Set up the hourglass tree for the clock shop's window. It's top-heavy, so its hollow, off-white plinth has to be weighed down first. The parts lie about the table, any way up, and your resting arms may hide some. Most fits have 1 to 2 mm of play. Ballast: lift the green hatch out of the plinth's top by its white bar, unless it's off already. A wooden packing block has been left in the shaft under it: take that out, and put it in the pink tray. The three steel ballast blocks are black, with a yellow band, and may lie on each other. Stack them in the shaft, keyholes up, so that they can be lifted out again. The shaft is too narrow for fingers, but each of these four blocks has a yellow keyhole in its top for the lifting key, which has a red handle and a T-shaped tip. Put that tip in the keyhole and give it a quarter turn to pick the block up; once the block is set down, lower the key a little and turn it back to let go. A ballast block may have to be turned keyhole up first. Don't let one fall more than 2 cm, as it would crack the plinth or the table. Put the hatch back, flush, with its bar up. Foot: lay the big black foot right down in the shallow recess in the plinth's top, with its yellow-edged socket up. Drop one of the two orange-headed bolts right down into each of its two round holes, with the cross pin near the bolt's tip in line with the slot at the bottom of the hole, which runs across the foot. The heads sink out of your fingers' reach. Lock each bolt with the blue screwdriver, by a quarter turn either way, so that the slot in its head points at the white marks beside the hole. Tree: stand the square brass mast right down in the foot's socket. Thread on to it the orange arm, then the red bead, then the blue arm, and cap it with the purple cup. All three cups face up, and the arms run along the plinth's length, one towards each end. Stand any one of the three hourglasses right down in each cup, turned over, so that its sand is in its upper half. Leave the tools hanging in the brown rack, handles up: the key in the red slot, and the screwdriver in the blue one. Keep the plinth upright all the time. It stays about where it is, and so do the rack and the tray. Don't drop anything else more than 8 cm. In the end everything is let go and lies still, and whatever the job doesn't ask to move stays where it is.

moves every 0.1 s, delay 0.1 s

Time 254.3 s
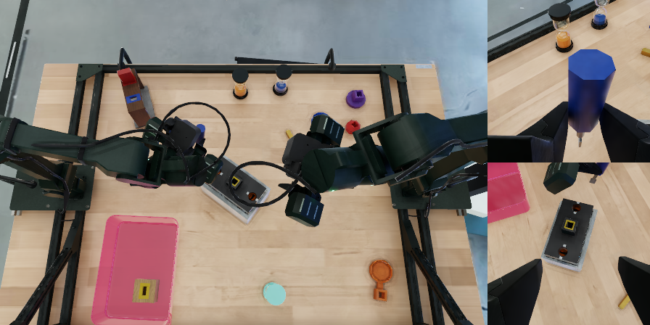C572 R524654294443580519531499595054 L478687325536566566584507447022

L521491460508501488490
L509496483503500495490
L502499497
hold
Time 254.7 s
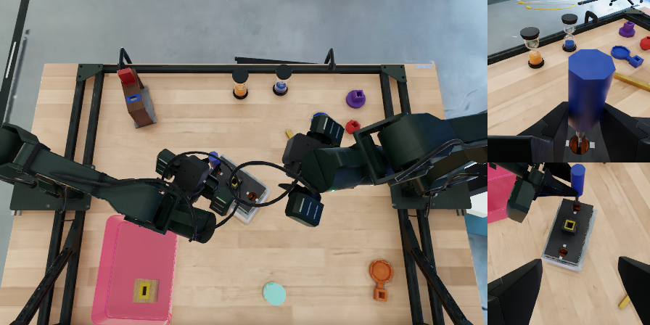C572 R524654294443580519531499595054 L488683309547550573584500446022

hold
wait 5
L500503499500501500490
L500505499
L500506499500502500490
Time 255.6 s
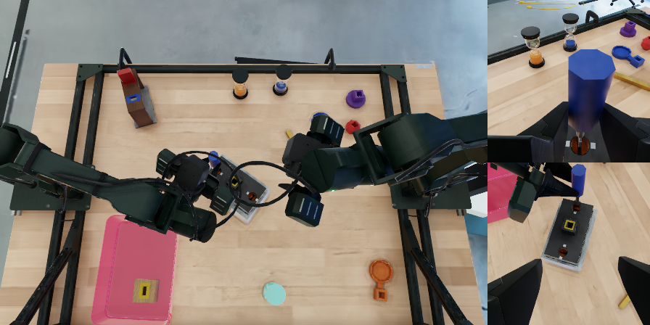C572 R524654294443580519531499595054 L488684309546550573584500446022

L500505499
L500504500
L500504500
L500504500
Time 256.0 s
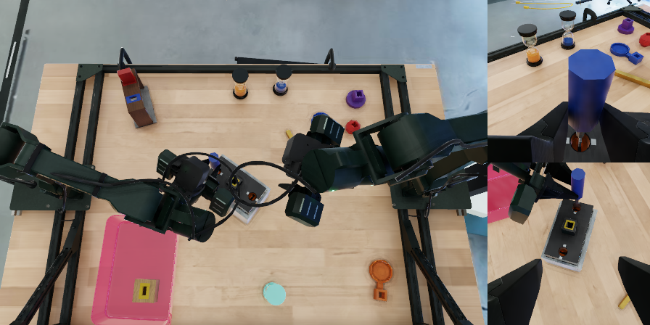C572 R524654294443580519531499595054 L488686309548550572583500445022

L500504500
L500503500
L500504500
L500504500
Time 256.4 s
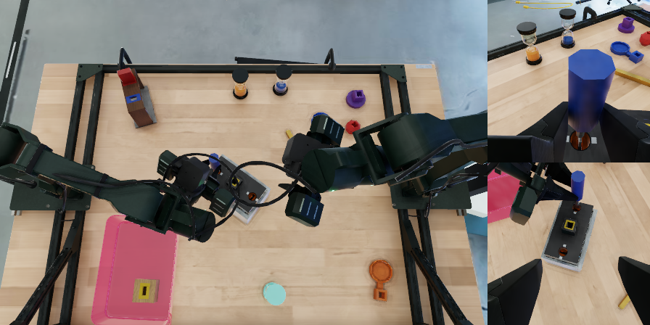C572 R524654294443580519531499595054 L488687309548550572583500445022

L500505500
L500503500
L500503500
L500503500
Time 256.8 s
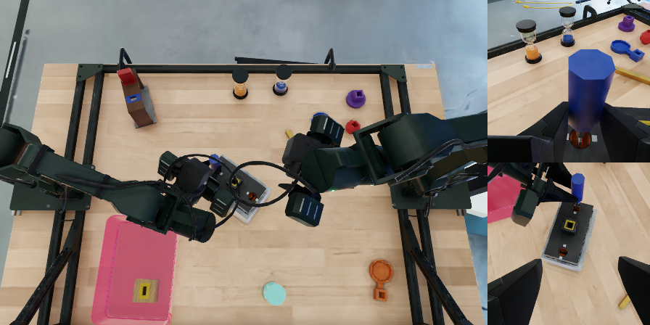C572 R524654294443580519531499595054 L488688309548550572583500445022

L500504500
L500504500
L500503500
L499504500
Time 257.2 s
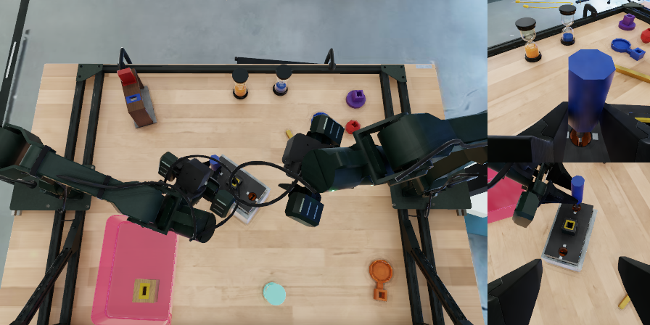C572 R524654294443580519531499595054 L488690309548550572583500445022

L500503500
hold
hold
hold
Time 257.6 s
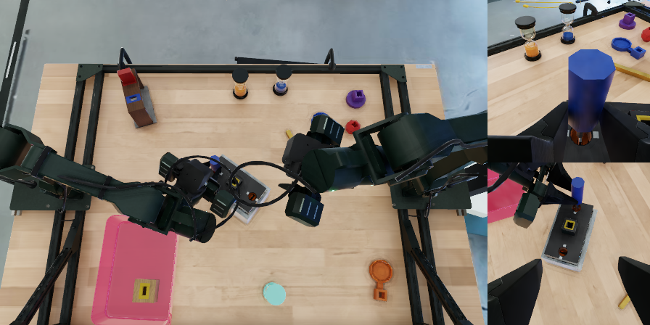C572 R524654294443580519531499595054 L488690309548550572583500445022

L500499500500508499490
L500500499500515499490
L501500499501519500490
L500500499501519501490
L500500500501519501490
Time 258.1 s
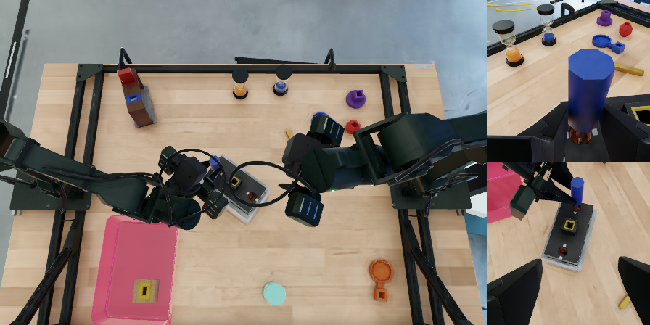C572 R524654294443580519531499595054 L488690309559550563573500432022

L500500499501520501490
L500500499501519500490
L500500499501519500490
L500500499501519500490
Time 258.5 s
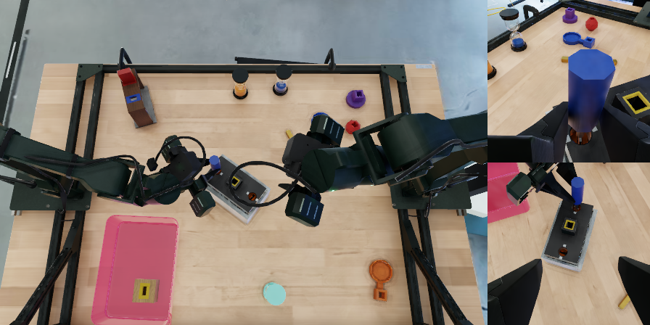C572 R524654294443580519531499595054 L488690309573551546553500415022

L500501499501519500490
L500501499501519500490
L500500499501519500490
L500500499501520500490
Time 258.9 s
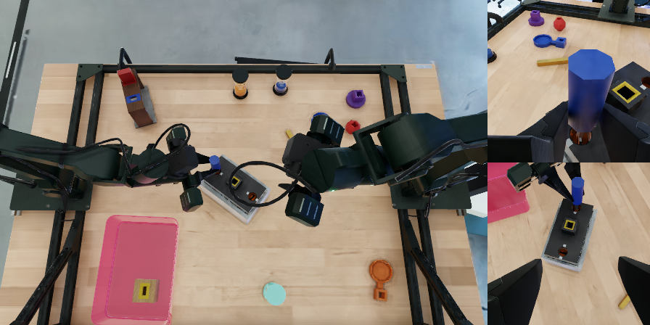C572 R524654294443580519531499595054 L488690309583550523526499404022

L500500498501520501490
L499500498501519501490
L499500499501519500490
L500500499501519500490
